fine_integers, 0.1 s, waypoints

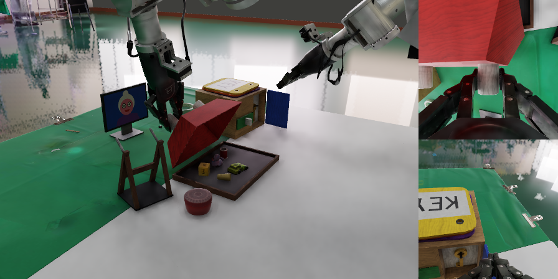R 379 -343 155, 73 -28 -62, -30 -95 7, 0. L 507 83 133, 7 -35 -94, 19 93 -33, 31. Camera -96 820 501, 50 -76 -40, -84 -55 0
37864,-34264,15487,26429,-3545,12502,0,50664,8272,13293,2718,29829,-5227,3070

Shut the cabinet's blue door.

36758,-36217,15208,26826,-2889,12620,0,50613,8297,13202,2693,29787,-5183,0
